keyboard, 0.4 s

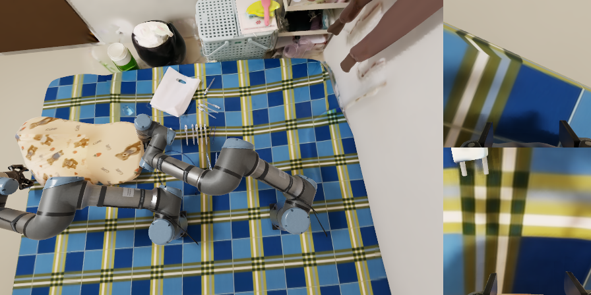R -503 1113 296, -35 94 -6, 17 0 -99, 71. L -1155 1101 95, -7 98 21, -46 -22 86, 70. Camera 1144, -4 97 22, 100 4 0

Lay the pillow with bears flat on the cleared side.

R> x1 L> x1
